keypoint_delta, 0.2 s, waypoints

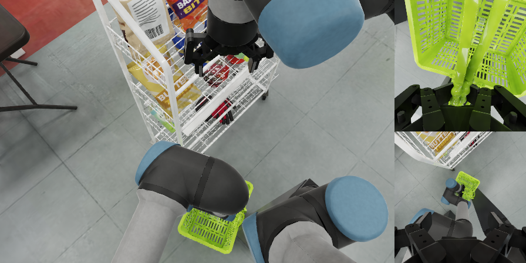R 49 458 300, 0 100 -1, 100 0 9, 85. L 81 1278 167, 37 84 -40, 22 33 92, 0. Camera 1652, 0 93 36, 100 1 0

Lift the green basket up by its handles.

R500500500 L504485469523465457531459469
